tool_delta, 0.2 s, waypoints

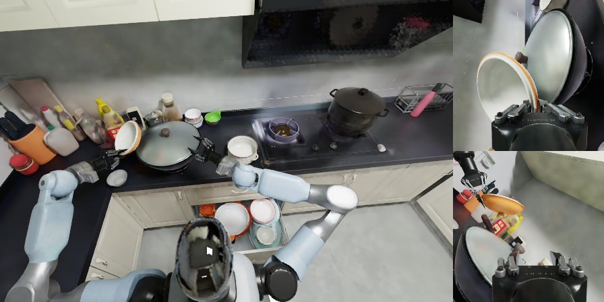R -182 655 637, -79 -6 61, 45 -74 50, 59. L -502 697 631, 39 37 84, 2 91 -41, 15. Camera 933, -2 75 66, 100 3 0

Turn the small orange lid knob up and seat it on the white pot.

R510481546507497503501 L630487570514520487485
